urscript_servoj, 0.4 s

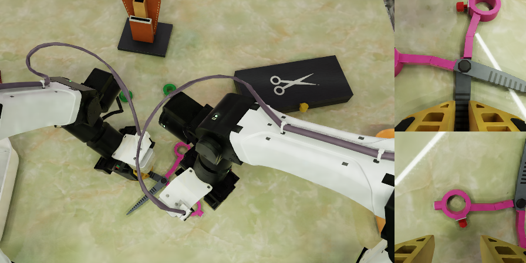R joints 52 103 71 -56 -11 -85, 179 -29 62, -13 15 -98, 69 72 1, 39. L joints -24 111 59 -41 45 95, 234 82 15, -31 -63 -71, -90 44 1, 12. Camera 2 3 707, 42 -4 -91, -2 -100 4
servoj([0.9077, 1.7911, 1.2413, -0.9810, -0.1945, -1.4767]) # right
rq_move(147) # right
servoj([-0.4132, 1.9460, 1.0336, -0.7198, 0.7784, 1.6615]) # left
rq_move(223) # left

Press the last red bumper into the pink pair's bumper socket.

servoj([0.9186, 1.5701, 1.0186, -0.7174, -0.2197, -0.8206]) # right
rq_move(116) # right
rq_move(255) # left
